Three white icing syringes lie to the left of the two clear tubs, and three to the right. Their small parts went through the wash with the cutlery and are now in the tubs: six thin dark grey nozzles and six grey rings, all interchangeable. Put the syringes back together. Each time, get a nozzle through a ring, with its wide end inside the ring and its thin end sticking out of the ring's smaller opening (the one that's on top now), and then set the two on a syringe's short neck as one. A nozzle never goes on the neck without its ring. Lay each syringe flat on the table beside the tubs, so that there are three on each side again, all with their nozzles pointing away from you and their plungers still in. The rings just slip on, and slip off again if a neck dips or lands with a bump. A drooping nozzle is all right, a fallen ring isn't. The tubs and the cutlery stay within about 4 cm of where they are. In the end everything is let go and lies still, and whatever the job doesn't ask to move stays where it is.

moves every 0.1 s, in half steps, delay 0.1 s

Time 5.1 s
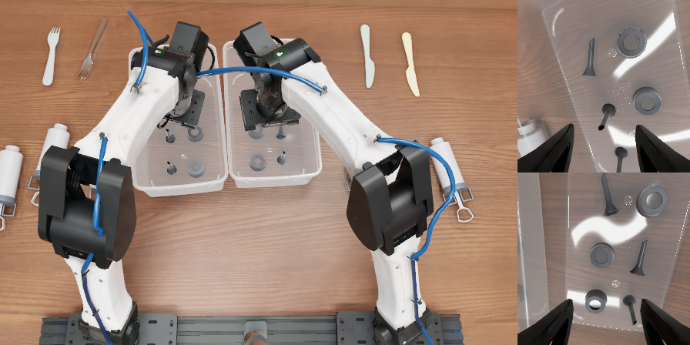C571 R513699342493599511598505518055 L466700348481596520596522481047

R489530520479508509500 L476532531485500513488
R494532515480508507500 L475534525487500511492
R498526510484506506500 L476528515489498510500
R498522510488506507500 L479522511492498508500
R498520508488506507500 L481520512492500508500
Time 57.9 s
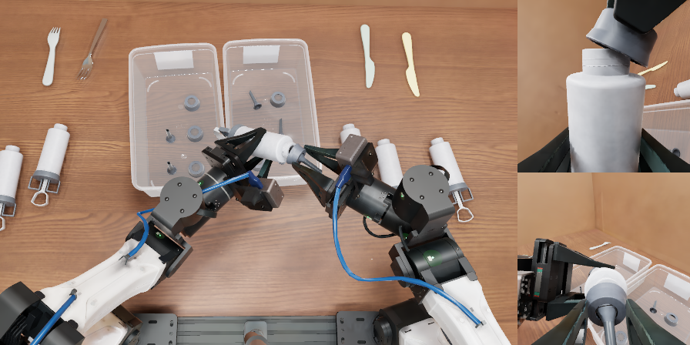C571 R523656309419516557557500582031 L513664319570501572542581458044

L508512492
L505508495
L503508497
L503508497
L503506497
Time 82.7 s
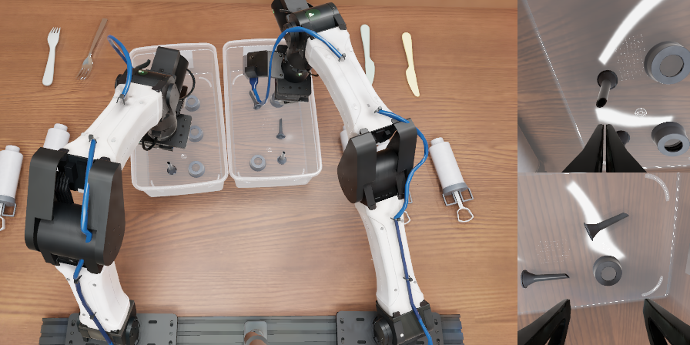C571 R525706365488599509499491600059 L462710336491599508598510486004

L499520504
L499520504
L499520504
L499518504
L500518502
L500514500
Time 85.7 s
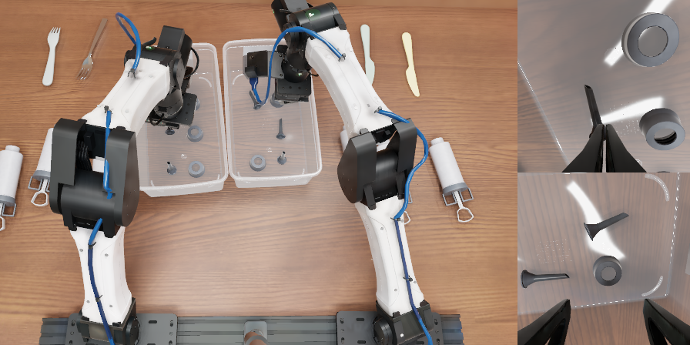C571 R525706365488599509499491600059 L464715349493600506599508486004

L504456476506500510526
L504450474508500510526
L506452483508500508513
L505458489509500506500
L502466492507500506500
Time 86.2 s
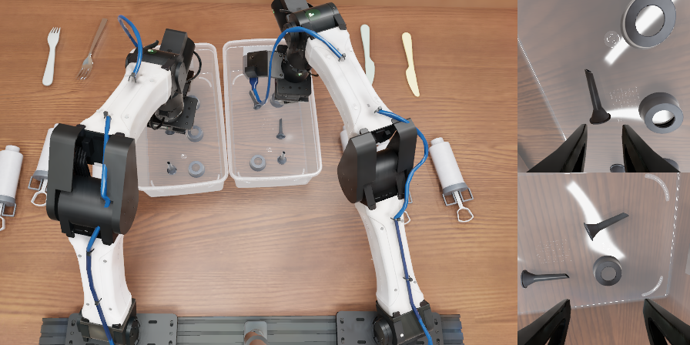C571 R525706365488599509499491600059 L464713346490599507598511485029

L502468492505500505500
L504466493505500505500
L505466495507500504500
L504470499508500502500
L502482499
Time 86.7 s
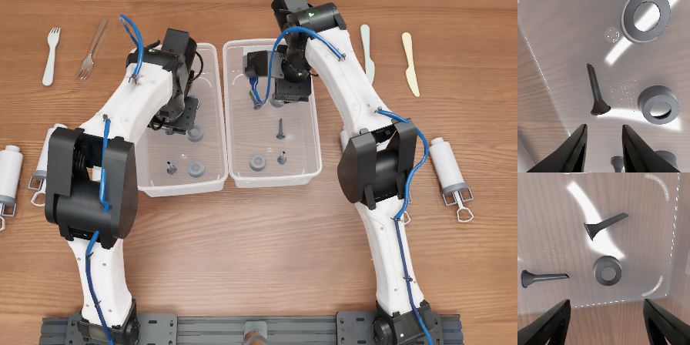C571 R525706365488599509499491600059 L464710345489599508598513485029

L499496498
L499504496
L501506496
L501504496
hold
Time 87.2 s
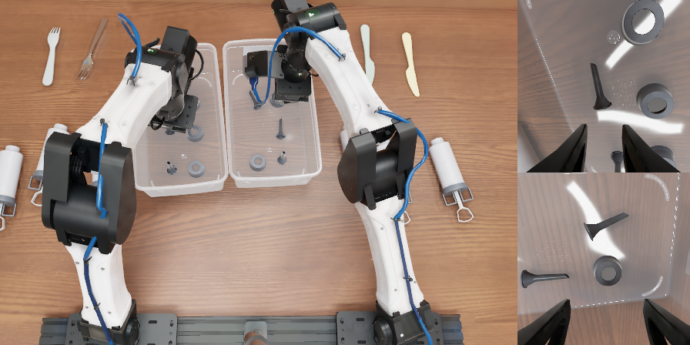C571 R525706365488599509499491600059 L464708345488599510598513485029

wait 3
R498522500 L499510498500492498500
R494542501499502498500 L497516497502484499500
R498558493495502495500 L494522492503478497500
R496562493495502495500 L494520501507472496500
R496568491493502494500 L492518500508470494500
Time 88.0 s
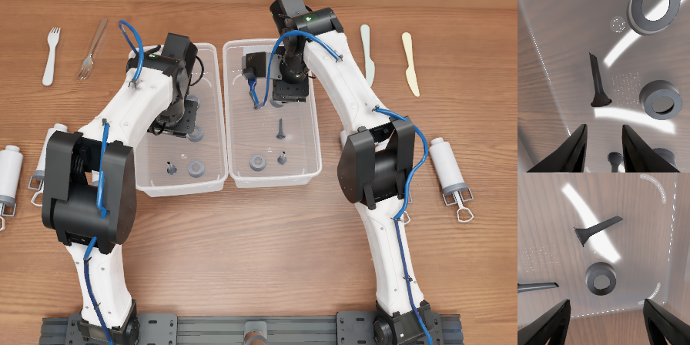C571 R523710367487598512499488599059 L463712343487599507599513492029

R498568489493502494500 L493514502508468494500
R500558492493504494500 L493518502508474494500
R502546492491504494500 L494518509508478494500
R502534492491502494500 L494514507506486493500
R501524496495502495500 L493512511505490495500
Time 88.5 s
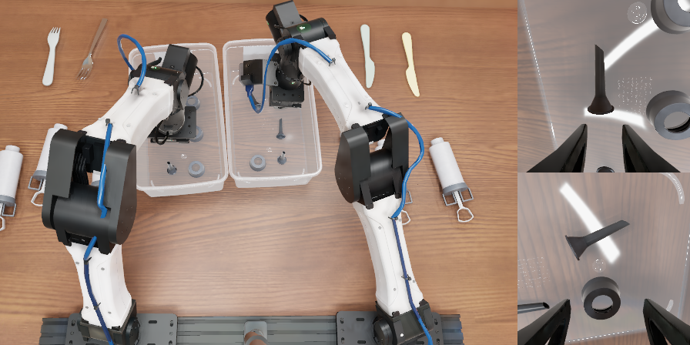C571 R523717368488599511499489599059 L463717342488599508599512506029

R500514498 L491516510503492495500
R500510500 L491518510503494497500
R500510500 L490522508501496496500
R500508500 L492524506
R500508500 L493520511
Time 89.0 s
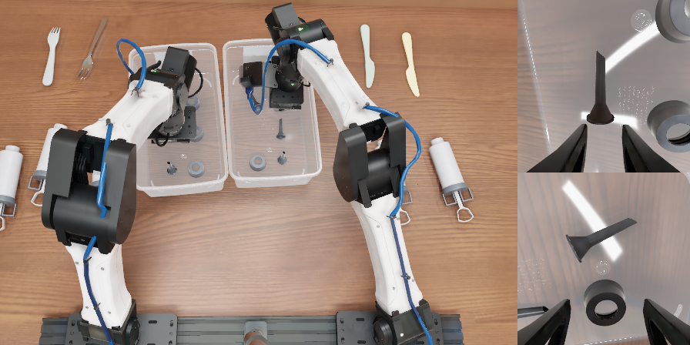C571 R523718367489599510499490600059 L463718343488599511599511508029

R500508500 L495520513
R500506500 L493520513
L493518513
L495516513
L495516513
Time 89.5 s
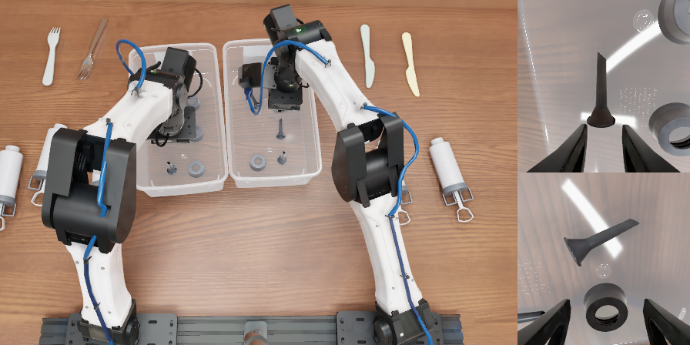C571 R523719367490599510500490600059 L463719343488599510599511509029

L495516513
L495516513
L497512514
L500510510
L499510504
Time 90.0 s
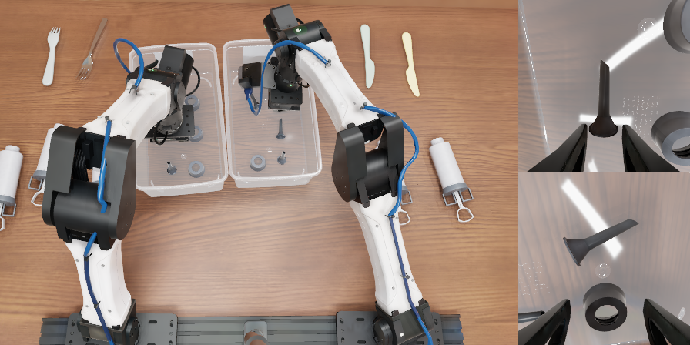C571 R523719367490599510500490600059 L462719344489599510599510510029

L500510500
L499510498
L499510498
L499510498
L499508498
L499508498
L499510498
L499510496
L499508496
R500500498498500500494 L499508496498500501494
R500500498500500500494 L499508496498500501494
R500500500500500500488 L497508495498500501488
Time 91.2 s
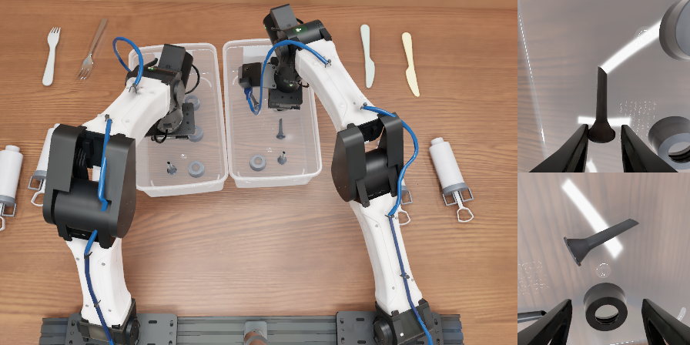C571 R523719367490599509500491600056 L463719345491599511599508510026

R500500498500500500488 L495508495499500504488
R500500498500500500488 L493508494499500506493
R500502498500500500488 L491508494499500506494
R500502498500500500488 L491508494499500506494
R500502498498500500488 L491508494499500506494
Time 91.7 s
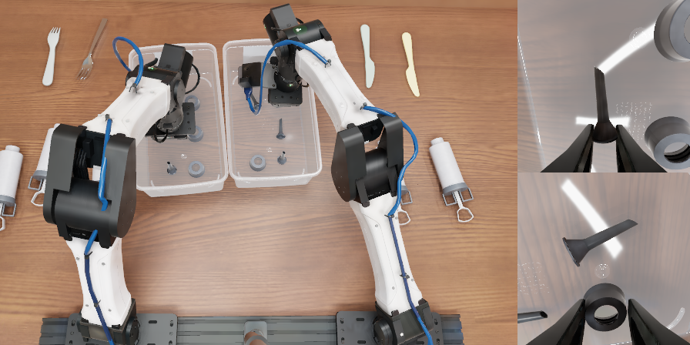C571 R522719367490599510500490600034 L463720345492599511599507510019

R501502496498500500488 L491508494499500506504
R500500498498500500489 L491508494
R501500496498500500494 L491508494
R500500498500500500494 L491508494
R503476497500500500494 L494484490
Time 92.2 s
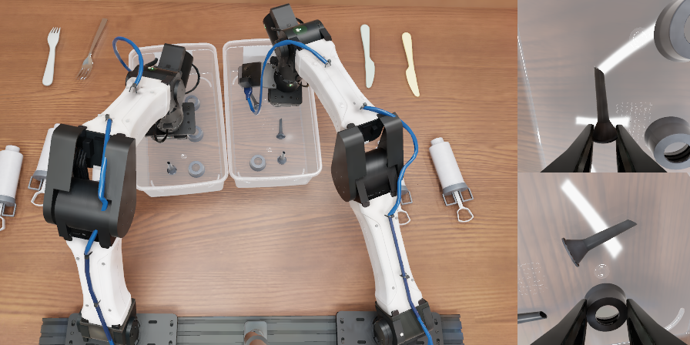C571 R522719367490599510500490600032 L463720345492599511599507510019

R506454491498500500504 L497462489
R507416489501502504500 L501424486501502506500
R500382500510504511500 L509388490505506505500
R491362494514510526500 L516360502517522508500
R481340487519516542500 L523336508527536509500
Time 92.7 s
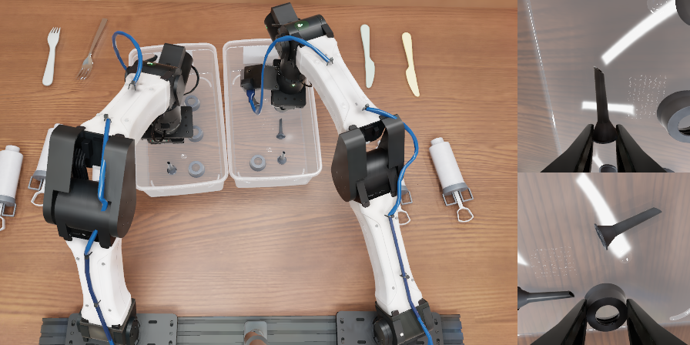C571 R524715362492600502500498600032 L461716340488599502599512509019

R481364487518514537500 L522362512527532507500
R482386479513518540500 L521372507527536509500
R485414470508520545500 L515382496521542513500
R486418457504524550500 L517376490521550515500
R484404455507524555500 L520364495525554514500
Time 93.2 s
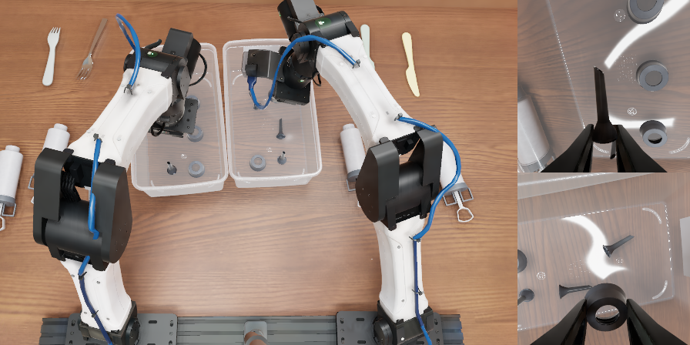C571 R520697358472595512511490599032 L464700339484598510598517489019

R480394454509524558500 L518362494527554515500
R479396450506524559500 L517368490525554516500
R482404448504522559500 L515372487524554518500
R482410446502522558500 L516374485525554516500
R485412445502520558500 L514374483525554516500
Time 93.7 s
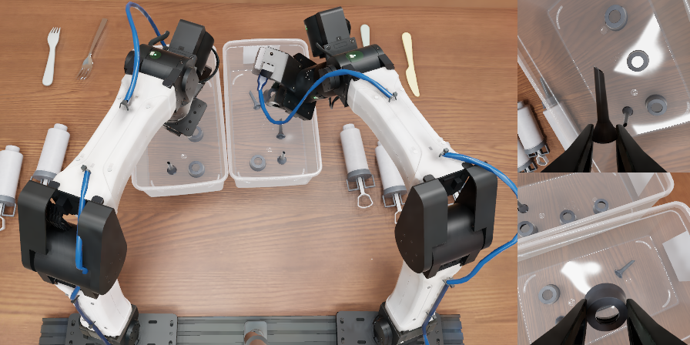C571 R516684349446580525528489595032 L468685338480595523587528460019

R487412443502520558500 L513374481523554516500
R489412442500518558500 L513374479522556518500
R492414440500518558500 L513376479524556518500
R494416441498516557500 L514378475525556516500
R496420439496514557500 L513378472525554516500
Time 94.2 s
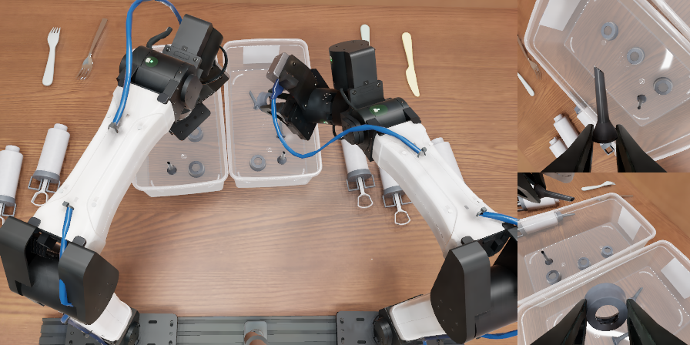C571 R512672340426556538543494590032 L470671335480591535566539436019

R497422437496512557500 L511378470522554518500
R497426436495510556500 L512380468524554518500
R498428434495508556500 L512382468525554516500
R499430436493508556500 L511382464525554516500
R500434434493506556500 L511382462525554516500
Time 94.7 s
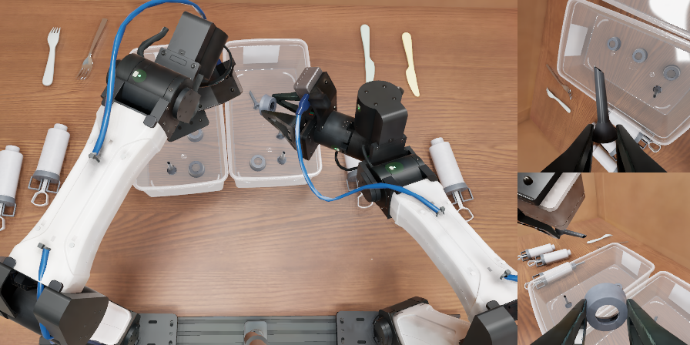C571 R511658331416524549551505586032 L473657333484586548538550422019

R501436436491504555500 L512384460524554518500
R506438442491504553500 L512386458524552518500
R507440446491506553500 L510388457524552518500
R512442449493506554500 L511390455525552516500
R516444452493506554500 L511390453525552516500
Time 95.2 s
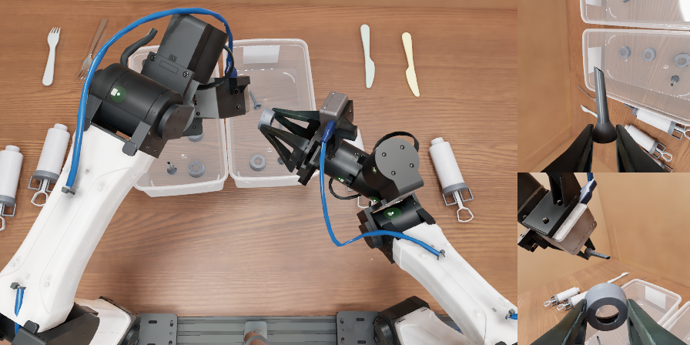C571 R509645318414492549547520586032 L477643330492581559506559420019

R521444456493506554500 L517392448525554516500
R523444458495506554500 L521396447525554516500
R524442459495506554500 L523398446525554516500
R526442461495506554500 L526400445525554514500
R529440466497506555500 L526402443527552515500
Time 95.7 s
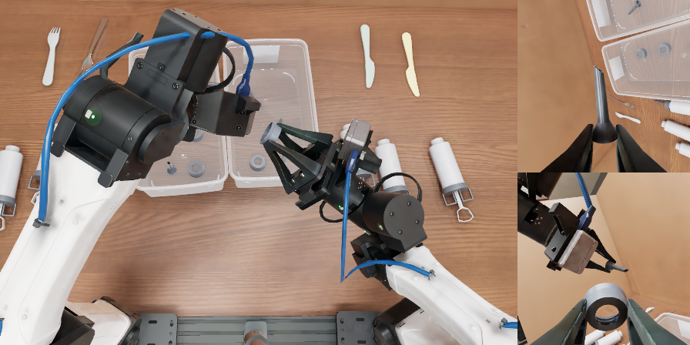C571 R510634307421462549538533587032 L482630327501574567474565429019

R530440468497506553500 L527404441527552515500
R528454480495506544500 L530408437527552515500
R524466487493504535500 L530410437525552514500
R519482498494506523500 L533416434525552514500
R514492503495504513500 L536420437526550512500
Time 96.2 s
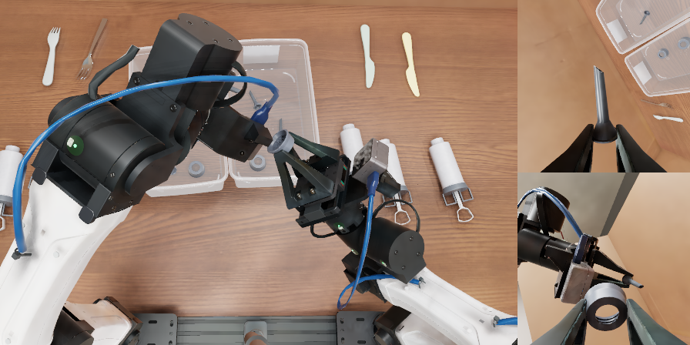C571 R512623300435440547526541587032 L490619322514566573446567449019

R511498505496504507500 L523442446518536509500
R510498500 L521456449517530506500
R508498500 L522466450516526504500
R509498498 L524470450514524503500
R506498499 L508474457510518500500
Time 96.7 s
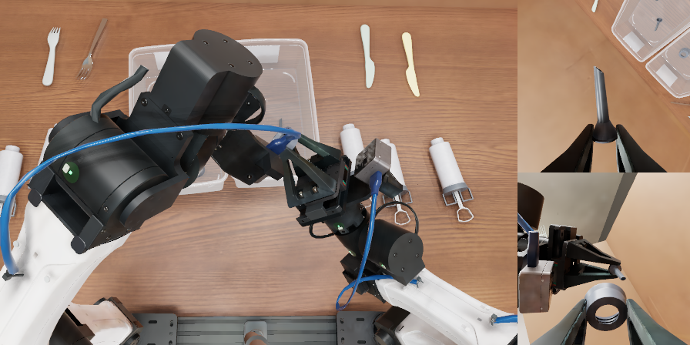C571 R513623301438439550526544586032 L499613316525562574432566468019

R504498499 L499478461509510498500
R505496497 L496482464509506496500
R502498499 L497484462507504496500
R503496497 L491482463508502494500
R502496499 L488478464508500492500
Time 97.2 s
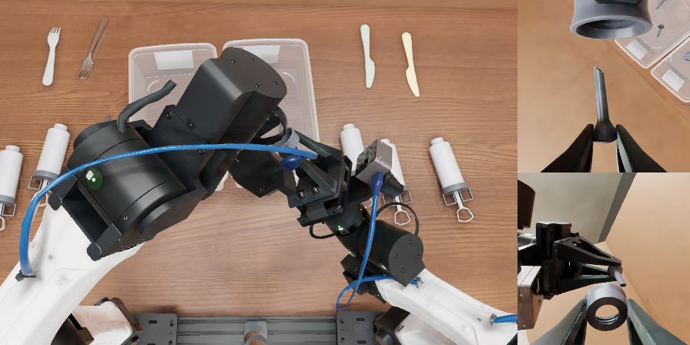C571 R514623301439439550526544586032 L504615314528562573428564474019

L488480464508500492500
L488478466506500491500
L483474469506498491500
L480472471507498489500
L478472472507498489500
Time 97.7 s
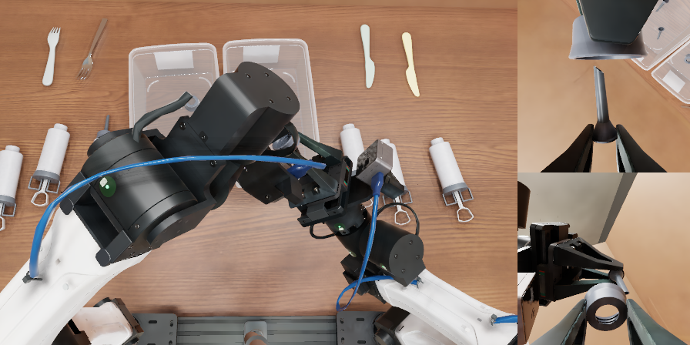C571 R514623301439438550526544586032 L506617313528562574427564474019

L478472472506500491500
L478470472506500491500
L478470472507500489500
L479474476504500491500
L485482484503500495500
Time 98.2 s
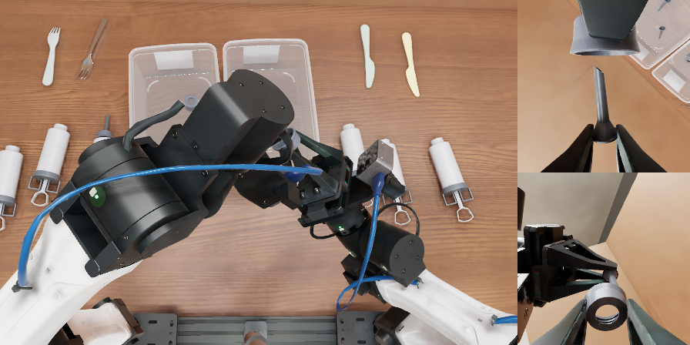C571 R514623301439438550526544586032 L504615311529559575429566475019

L496494493
hold
hold
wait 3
L502504500497500503500
L504504499496500507500
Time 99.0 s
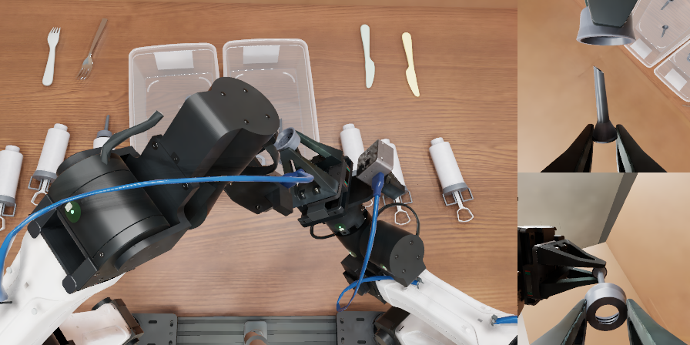C571 R514623301439438550526544586032 L503613309530558576430567476019

L510502502496500509500
L512496503496500507500
L510494502496498507500
L508492502496498507500
L510494502498498508500
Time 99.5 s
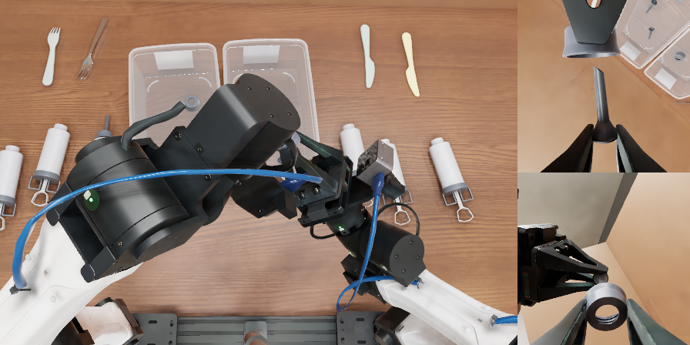C571 R514623301439438550526544586032 L504615308525565572424559473019

L509496504498498508500
L512500501
L512500501
L513504497
L511504498
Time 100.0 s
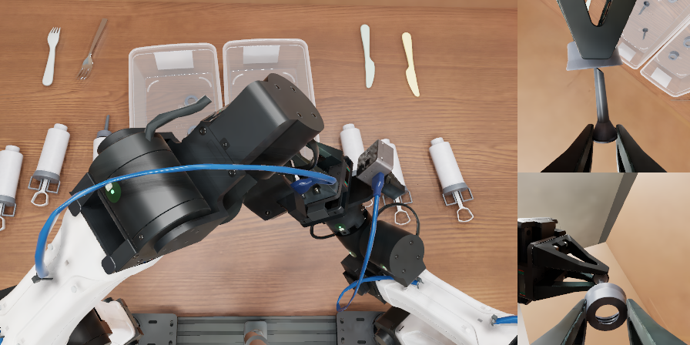C571 R514623301439438550526544586032 L506615307522567571422555472019

L508506500
L505502503
L503502505
L503502505
L503502505
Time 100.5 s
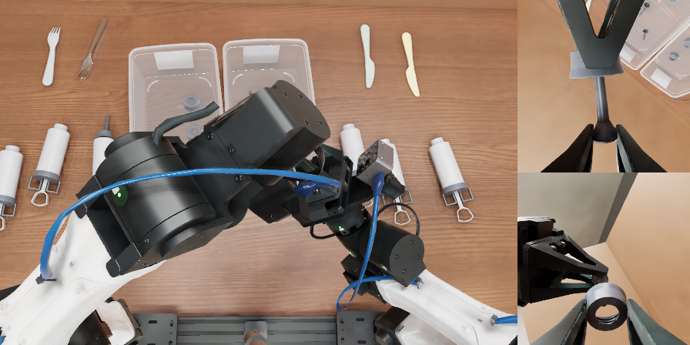C571 R514623301439438550526544586032 L506616307521567571422555471019

L503502505
hold
hold
hold
hold
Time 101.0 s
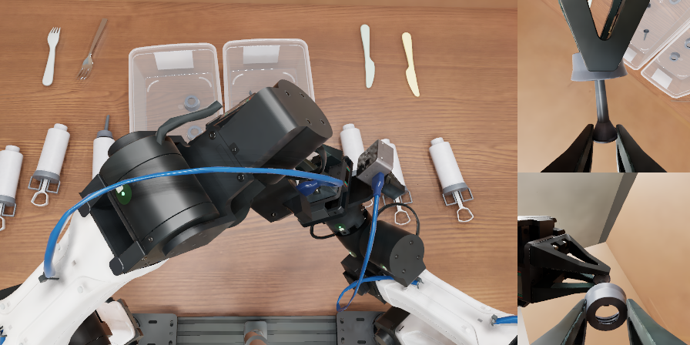C571 R514623301439438550526544586032 L507616307522567571422556471019

hold
L507506496
L514510491499500498500
L517514488
L517512488
L513508487
L505502489
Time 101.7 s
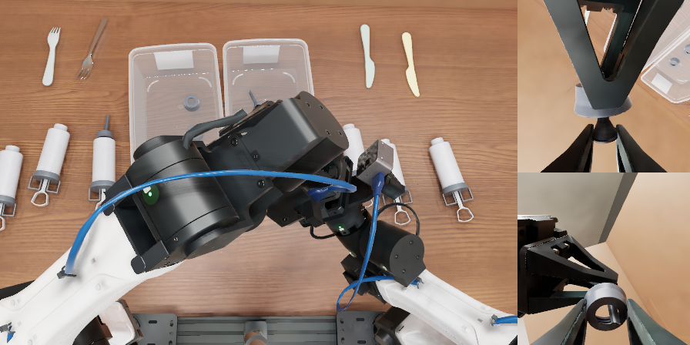C571 R514623301439438550526544586032 L511620306521568570422555471019

L504498491
L505500489
L505500487
L505500489
L500496490
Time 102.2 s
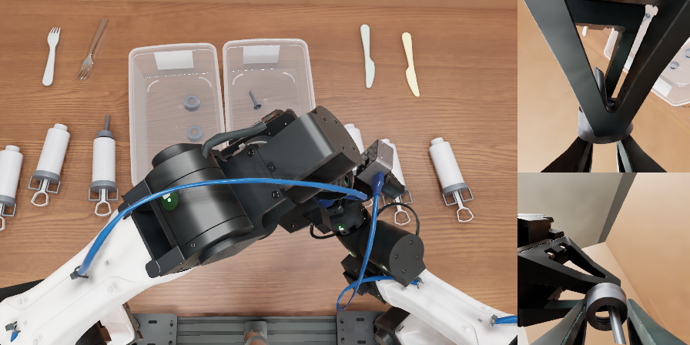C571 R514623301439439550526544586032 L513622305521567571422555471019

L500496490
L502496490
L502498490
L502496490
L502498492
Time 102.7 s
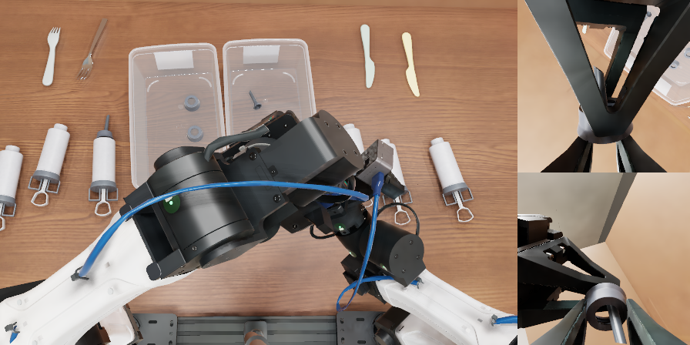C571 R514623301439439550526544586032 L513621305520567572422556470019

L501498494
L501500496
hold
hold
hold
hold
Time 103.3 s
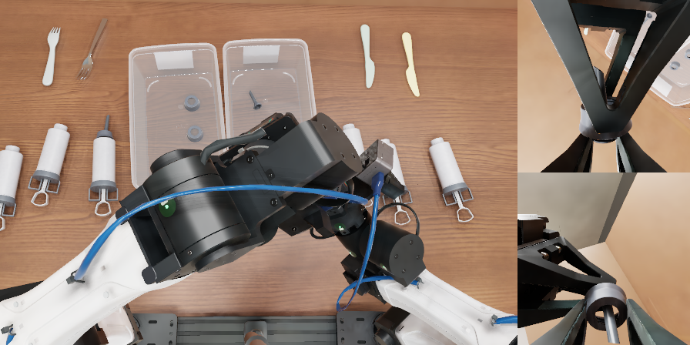C571 R514623301439439550526544586032 L513621304521567571423556471019

hold
hold
L500500500502500500526
L500500500502500500526
L500500500500500500515
hold
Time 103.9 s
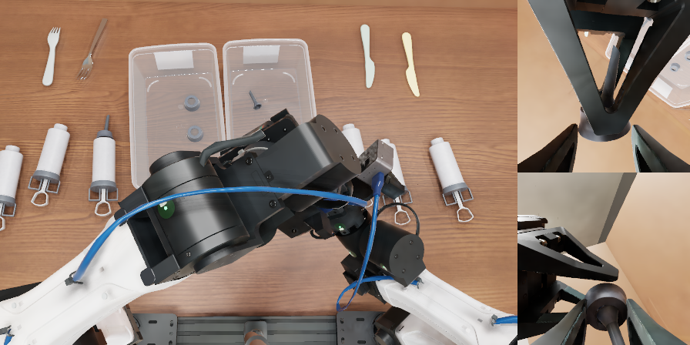C571 R514623301439438550526544586032 L513621304522567571423556471043

hold
hold
L491482487
L484464473
R507482496502500507500 L472456473502494492500
R513464491503500513500 L466464486503486488500
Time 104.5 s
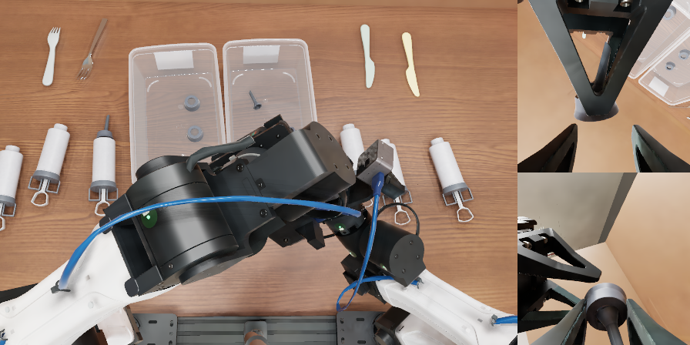C571 R514623301439438550526544586032 L510618300523568570422556472044

R525440483507500522500 L451490500497476487500
R534422479507500529500 L438496508494470482500
R530434485504500526500 L440500508494472484500
R533436483504498528500 L439514514491468486500
R535436482502496527500 L442530517485466486500
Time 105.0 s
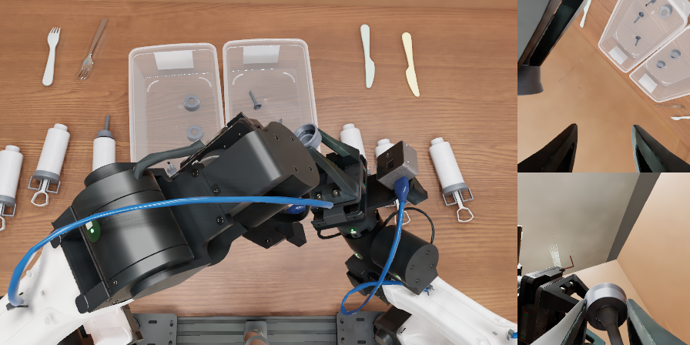C571 R519610297448427545520541589032 L501616300520567571431561461044

R535440482502496527500 L449534516484468488500
R541436477503496530500 L448534518485468484506
R540440479501496529500 L444538517484464482506
R537450482500496525500 L451530515487470485500
R535454482500496525500 L451536517486466482500
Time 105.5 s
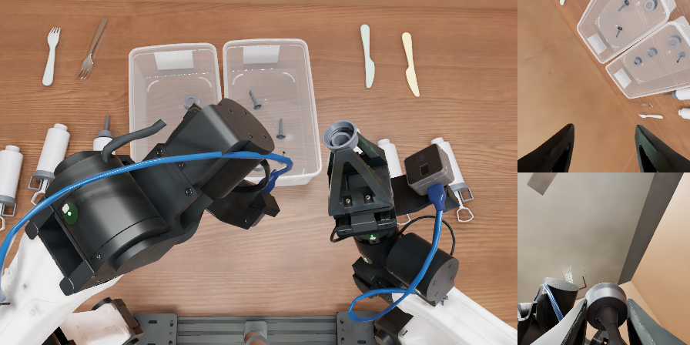C571 R526597291461417540510539591032 L490623303509573568445561442049

R532460485501496523500 L445544522484462480500
R522474493498498516500 L459534517487470485500
R513486499498498510500 L459536515487468485505
R503496503 L452544519486464482505
R501498506 L459536515489470485500
